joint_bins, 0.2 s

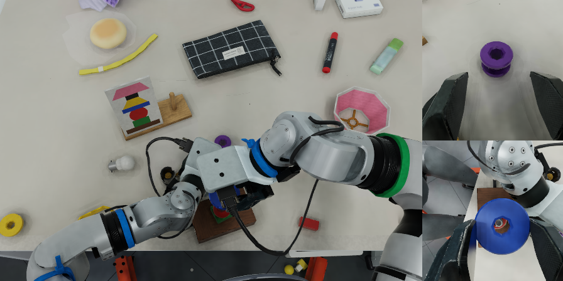R joints -100 -52 56 -19 56 66 60, 228 -14 161, -8 50 -86, 98 18 1, 50. L joints -60 44 -72 -11 -77 14 39, 345 -18 40, 72 -49 -49, -56 -83 -1, 55. Camera 76 32 671, 43 -7 -90, -15 -99 0

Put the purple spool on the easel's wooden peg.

128 128 128 128 128 129 128 131 128 128 128 128 128 128 128 172
